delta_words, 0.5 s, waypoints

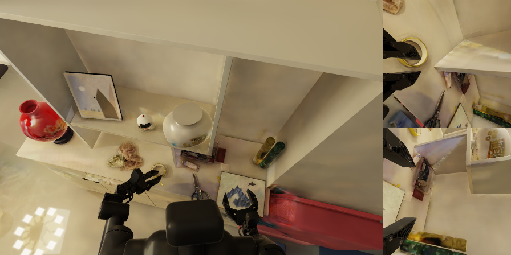R 212 1073 262, -17 26 95, 98 1 18, 103. L -181 1210 372, 62 58 53, 66 -1 -75, 26. Camera 1268, 0 87 49, 100 0 0

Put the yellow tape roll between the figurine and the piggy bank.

L right 21 down 39 away 18 tipaway 1 close 2
